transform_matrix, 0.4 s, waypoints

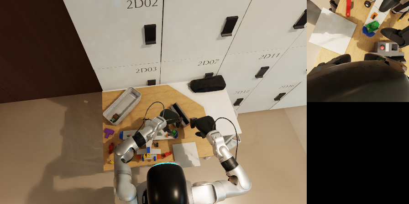R 295 -185 175, 3 36 -93, 88 44 20, 23, tips -29 68 130, -28 98 125, -56 43 54. L 317 -86 154, -29 -22 -93, 59 -81 1, 34, tips 8 63 131, 4 102 133, 43 42 58. Camera -32 39 1115, 47 -3 -88, -7 -100 0
right matrix: -0.482 0.876 0.030 0.295 0.824 0.441 0.356 -0.185 0.298 0.196 -0.934 0.175; gripper: 0.023; thumb: -0.029 0.068 0.130; index: -0.028 0.098 0.125; middle: -0.056 0.043 0.054
left matrix: 0.756 0.588 -0.288 0.317 0.547 -0.809 -0.216 -0.086 -0.360 0.005 -0.933 0.154; gripper: 0.034; thumb: 0.008 0.063 0.131; index: 0.004 0.102 0.133; middle: 0.043 0.042 0.058

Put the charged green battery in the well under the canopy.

right matrix: -0.129 0.992 -0.019 0.287 0.732 0.108 0.673 -0.238 0.669 0.073 -0.740 0.191; gripper: 0.029; thumb: -0.029 0.069 0.130; index: -0.028 0.097 0.125
left matrix: 0.762 0.585 -0.277 0.318 0.549 -0.811 -0.202 -0.086 -0.343 0.002 -0.939 0.152; gripper: 0.040; thumb: 0.007 0.063 0.131
